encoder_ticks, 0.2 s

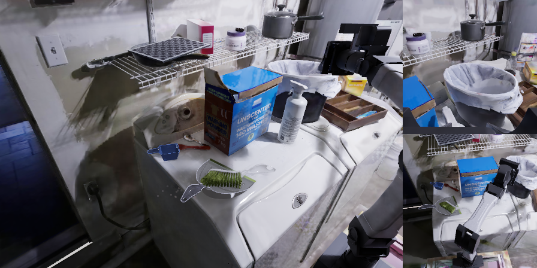R joints -38 86 95 -18 -1 0, 367 -288 352, 78 -60 -15, -61 -79 0, 50. Camera 17 535 610, 65 -50 -57, -61 -79 1
1612,3025,3126,1845,2039,2047,50

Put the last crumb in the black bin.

1615,3019,3107,1845,2020,2041,50
